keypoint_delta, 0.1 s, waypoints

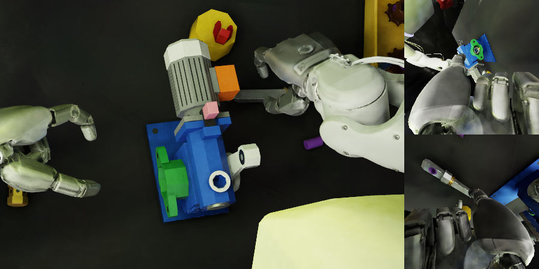R 318 853 358, 7 100 2, 9 2 -100, 31, tips -48 -78 198, -44 -116 198, -22 -77 100, -1 -79 92, 17 -86 81. L 38 751 191, 73 64 -24, -7 42 90, 69, tips -56 59 199, -55 141 200, -21 76 100, 0 78 94, 19 84 83. Camera 900, 23 93 30, 97 -24 0

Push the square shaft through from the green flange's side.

R499500500501500495501500504 L500500500499502504500499496t500500500i501499500m500500500
